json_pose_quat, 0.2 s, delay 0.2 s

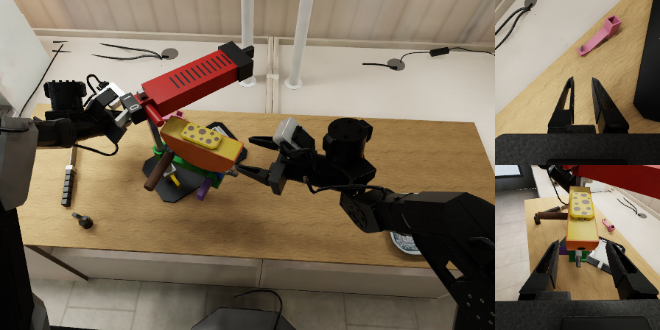R 382 19 263, 32 93 -19, 95 -32 3, 57. L 553 340 133, 72 -25 -65, -56 -77 -32, 21. Camera 40 -6 774, 53 4 -85, 7 -100 0
{"right": {"position": [0.382, 0.019, 0.263], "rotation": [0.361, -0.622, -0.457, -0.524], "gripper": 0.057}, "left": {"position": [0.553, 0.340, 0.133], "rotation": [0.021, -0.843, 0.340, -0.417], "gripper": 0.021}}

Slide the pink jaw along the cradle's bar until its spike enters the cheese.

{"right": {"gripper": 0.058}, "left": {"position": [0.584, 0.325, 0.105], "rotation": [0.020, -0.836, 0.342, -0.429], "gripper": 0.020}}
